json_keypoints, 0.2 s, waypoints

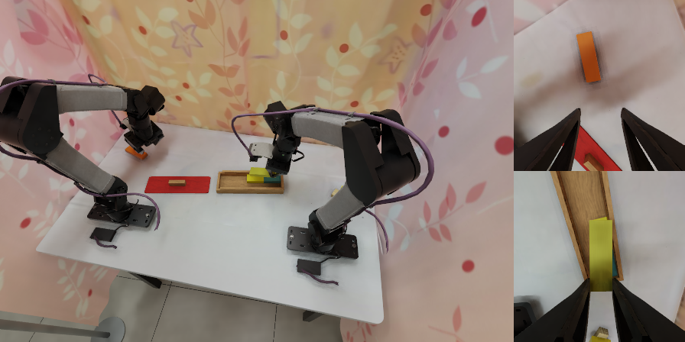R 194 -145 87, 6 19 -98, 100 -6 5, 27. L 240 316 76, 14 28 -95, 87 -50 -2, 52. Camera -277 -162 707, 60 9 -80, 15 -99 0
{"right": {"points": [186.8, -168.1, 204.9, 170.7, -143.2, 86.2, 217.9, -146.2, 88.6]}, "left": {"points": [223.2, 283.1, 190.3, 271.1, 298.0, 75.5, 208.6, 334.3, 76.9]}}

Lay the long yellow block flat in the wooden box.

{"right": {"points": [182.0, -158.0, 203.5, 168.8, -139.0, 84.4, 205.3, -137.3, 86.2]}, "left": {"points": [224.6, 302.8, 189.0, 275.6, 322.2, 76.3, 212.5, 356.8, 76.6]}}
